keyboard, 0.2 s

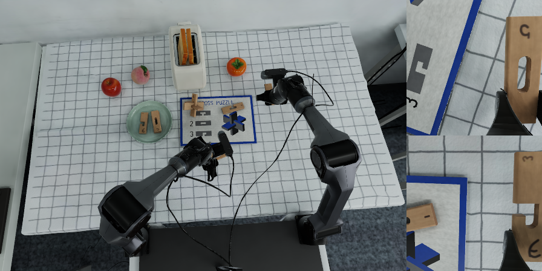R 253 905 437, -1 97 24, 100 -1 8, 28. L 14 913 209, 16 98 13, 37 6 -93, 28. Camera 974, -1 95 31, 100 1 0

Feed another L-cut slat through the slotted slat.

R> a20 r29 s18 i3 q13 j1 x28 L> a12 r22 w34 i11 e5 l1 x28
